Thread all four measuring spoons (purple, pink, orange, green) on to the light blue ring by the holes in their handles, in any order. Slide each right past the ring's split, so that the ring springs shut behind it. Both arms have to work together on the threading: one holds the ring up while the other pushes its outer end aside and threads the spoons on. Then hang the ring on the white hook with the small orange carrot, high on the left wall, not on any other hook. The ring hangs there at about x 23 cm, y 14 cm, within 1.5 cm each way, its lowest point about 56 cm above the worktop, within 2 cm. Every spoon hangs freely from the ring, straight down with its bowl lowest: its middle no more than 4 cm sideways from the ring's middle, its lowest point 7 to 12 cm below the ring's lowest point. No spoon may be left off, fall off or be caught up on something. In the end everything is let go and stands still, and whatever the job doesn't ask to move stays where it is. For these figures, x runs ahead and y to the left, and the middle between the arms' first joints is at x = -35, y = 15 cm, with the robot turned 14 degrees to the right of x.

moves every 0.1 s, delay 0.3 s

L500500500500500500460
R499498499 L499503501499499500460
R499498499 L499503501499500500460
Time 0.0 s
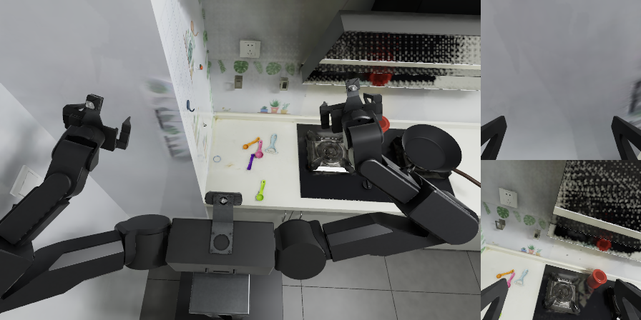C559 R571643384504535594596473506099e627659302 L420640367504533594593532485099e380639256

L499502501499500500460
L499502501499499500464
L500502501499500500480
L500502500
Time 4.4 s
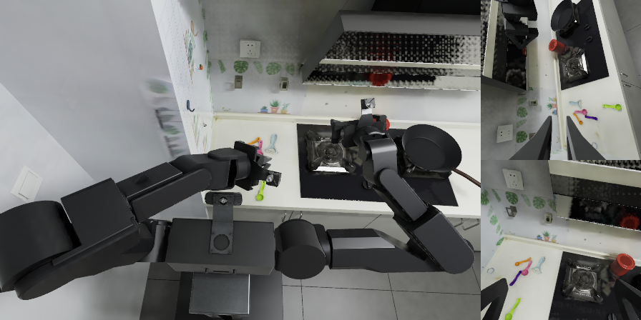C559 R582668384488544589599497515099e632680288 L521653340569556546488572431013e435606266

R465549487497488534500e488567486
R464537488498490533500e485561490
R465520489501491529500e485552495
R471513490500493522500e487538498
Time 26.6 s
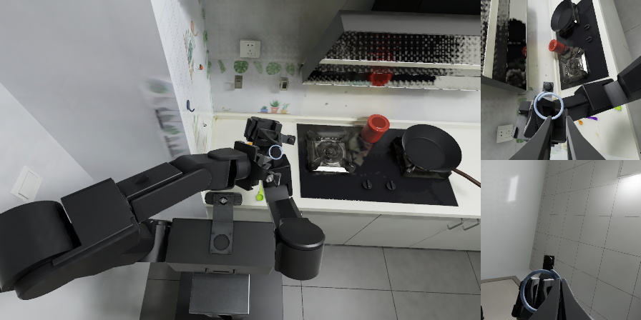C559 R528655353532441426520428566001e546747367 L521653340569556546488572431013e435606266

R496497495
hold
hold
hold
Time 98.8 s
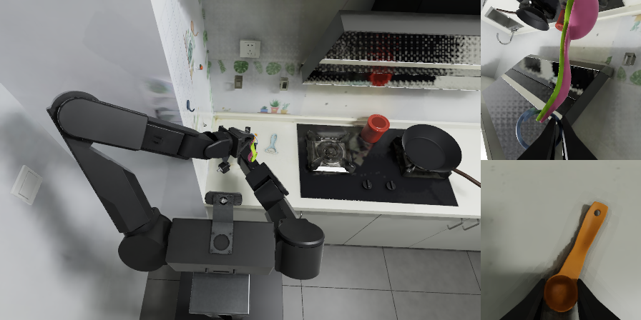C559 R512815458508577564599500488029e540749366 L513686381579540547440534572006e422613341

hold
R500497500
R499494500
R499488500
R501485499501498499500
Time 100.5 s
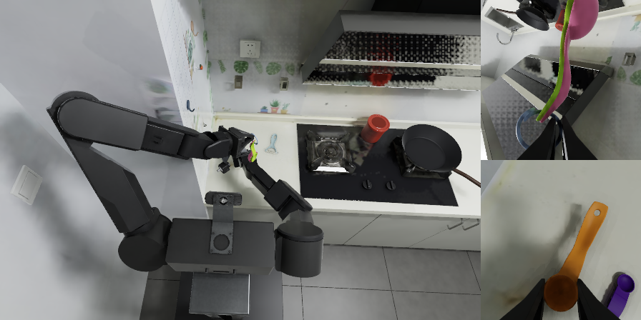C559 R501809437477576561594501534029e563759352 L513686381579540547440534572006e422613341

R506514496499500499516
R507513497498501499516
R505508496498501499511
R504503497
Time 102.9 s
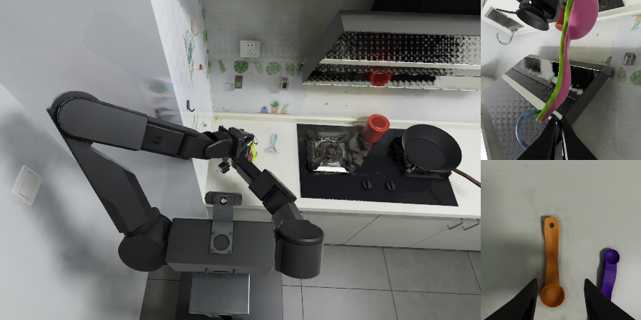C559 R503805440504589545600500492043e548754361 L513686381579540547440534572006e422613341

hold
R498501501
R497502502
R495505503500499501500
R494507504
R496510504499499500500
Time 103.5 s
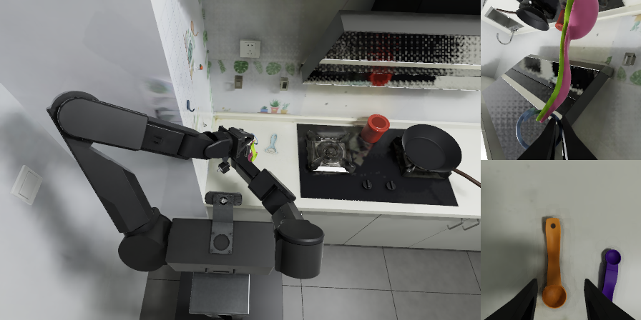C559 R502805440504589545600500491043e547754361 L513686381579540547440534572006e422613341

R495512504
R498514504
R500516503
R502512501
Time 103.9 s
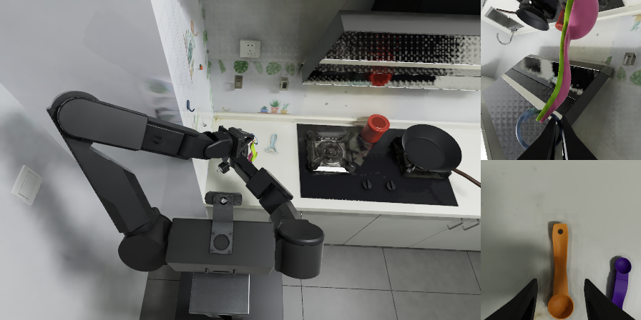C559 R500807443503589546600500493043e544753362 L513686381579540547440534572006e422613341

R502511500e498495505
R500509501e498494505
R503507503
R502509500
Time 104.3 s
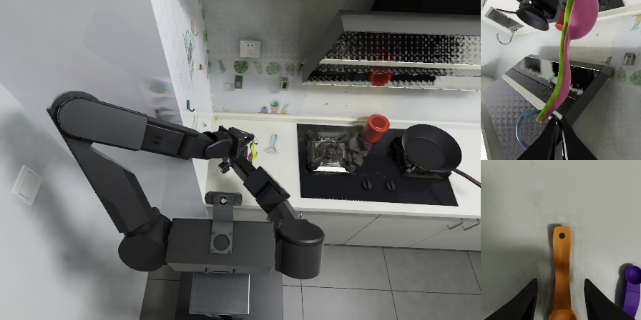C559 R500812444503589545600500493043e541752363 L513686381579540547440534572006e422613341

R498510497
R498509497
R499509497
R500508497
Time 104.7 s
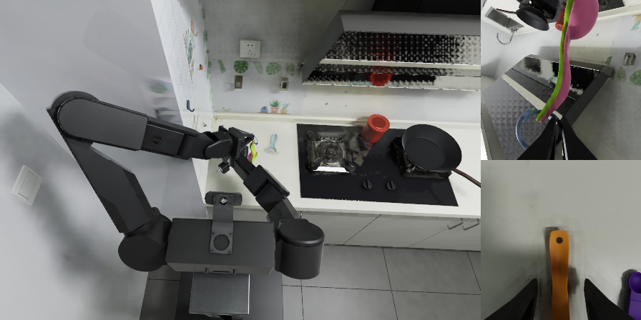C559 R501815445504589546600499493043e541750364 L513686381579540547440534572006e422613341

R499506497
R499504497
R499504497499500501495
R499504497499500501495
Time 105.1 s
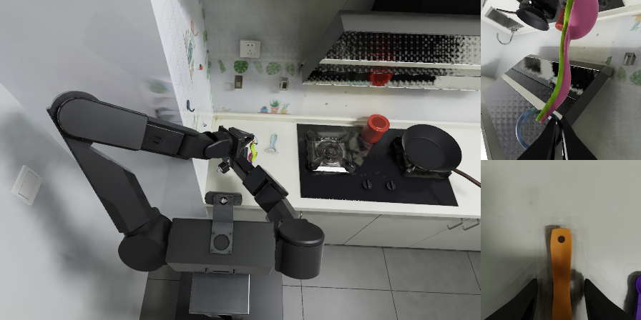C559 R500816445504589546600499493043e540750364 L513686381579540547440534572006e422613341

R500504497499500501492
R501503498499500500492
R501502499499500500492
R501501500500500500492
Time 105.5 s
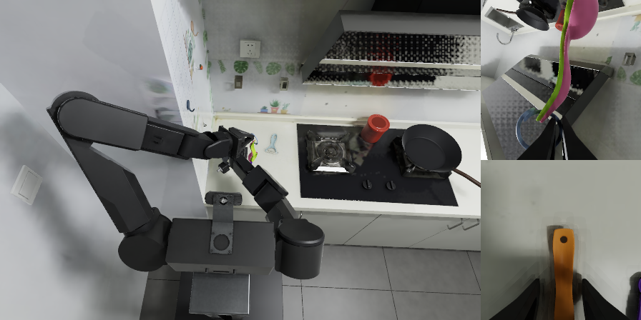C559 R500816445503589546600500494037e539750364 L513686381579540547440534572006e422613341

R501502499500500500492
R501502499499500500492
R501500500500500500492
R501501500500500500492
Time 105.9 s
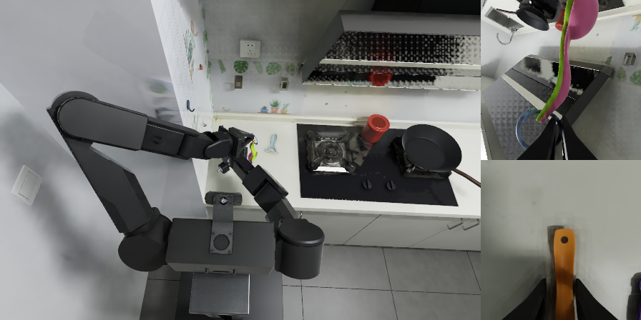C559 R500816445503589546600500494023e539750365 L513686381579540547440534572006e422613341

R501500500500500500493
R501499500500500500494
R501500500500500500495
R501499501500500500495
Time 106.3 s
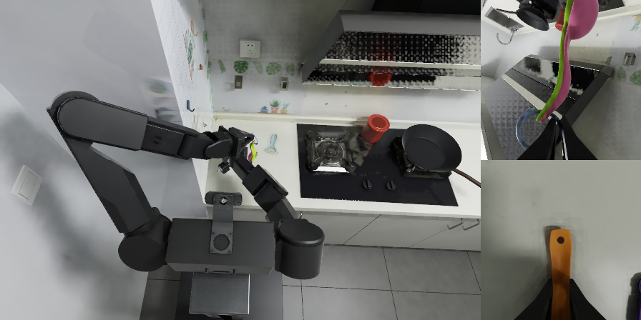C559 R500816445503589546600500494015e539750365 L513686381579540547440534572006e422613341

R500499501500500500506
hold
hold
hold
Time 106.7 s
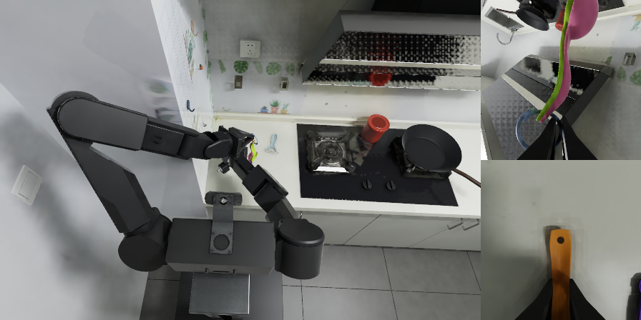C559 R500816445503589546600500494015e539750365 L513686381579540547440534572006e422613341

R500498500
R501496500
R500487500
R499478502
R505465509506496500500
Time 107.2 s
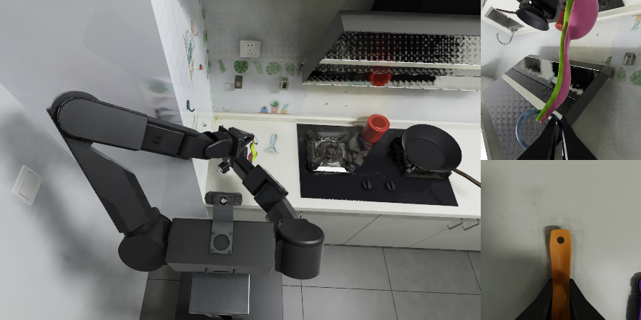C559 R500816445503589545600500494015e540750365 L513686381579540547440534572006e422613341

R513459512508493499500
R522453518512490499500
R525451521514487499500
R527448522515486499500
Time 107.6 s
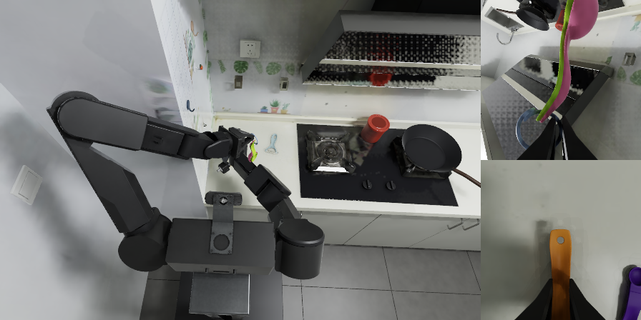C559 R501807445501589546600501497015e546750365 L513686381579540547440534572006e422613341

R527446523515486499500
R527446519515485498500e546478503
R526447516514485498500e545476502
R527448512513485496500
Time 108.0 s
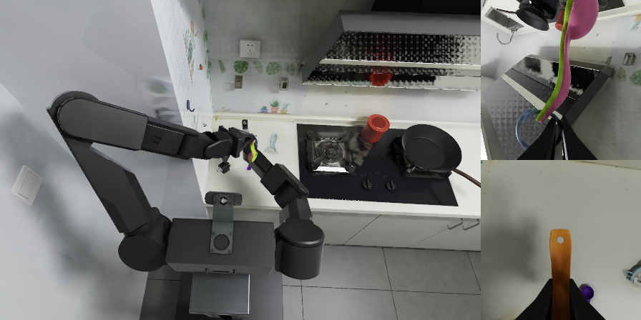C559 R510793451493582557599499514015e561747364 L513686381579540547440534572006e422613341

R526448510513485497500
R524448506513484497500
R526448504512485496500
R526448502511485495500
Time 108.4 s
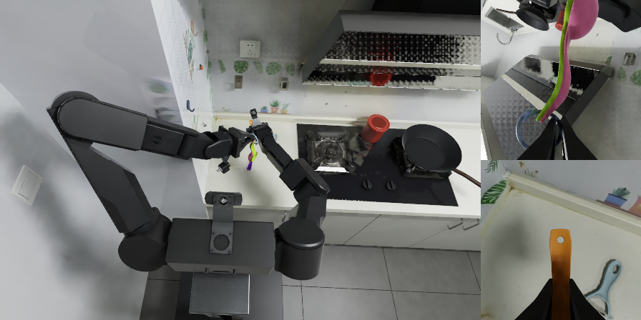C559 R521773457479570568592491538015e579737364 L513686381579540547440534572006e422613341

R524448499511485495500
R523448495511485495500
R522450492510485494500
R521450488509485494500
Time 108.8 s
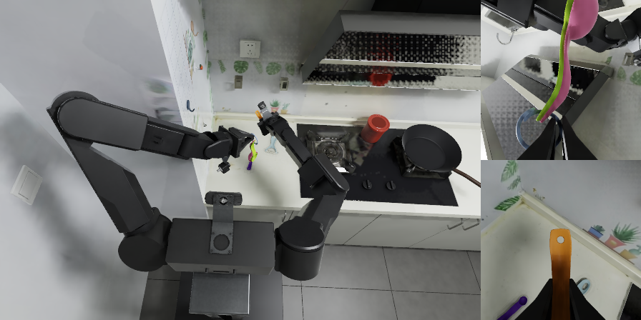C559 R530755457467562571580479556015e593727361 L513686381579540547440534572006e422613341

R520450485509484494500
R518451480508484493500
R517453478507485493500
R513452473507483493500
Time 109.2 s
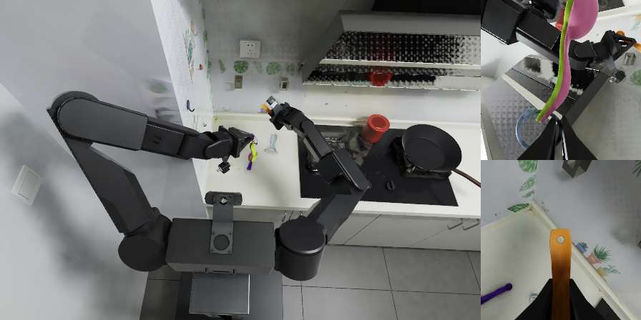C559 R536737452454558567561466571015e604715357 L513686381579540547440534572006e422613341

R512454469506483493500
R511455465506484493500e517477485
R509457461505484493500e515479485
R504459457503484493500
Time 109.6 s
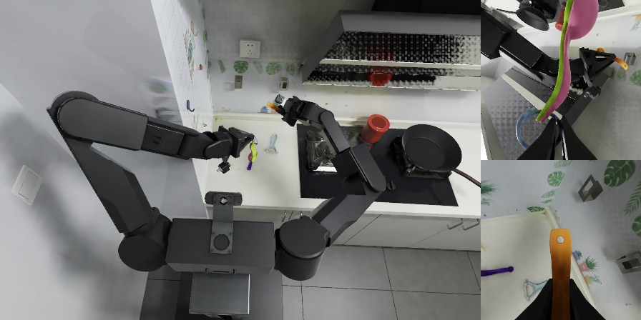C559 R541720441444559558538457582015e612704352 L513686381579540547440534572006e422613341

R503459456503485493500
R501463454503485493500
R500471451501485493500
R499477457500487494500
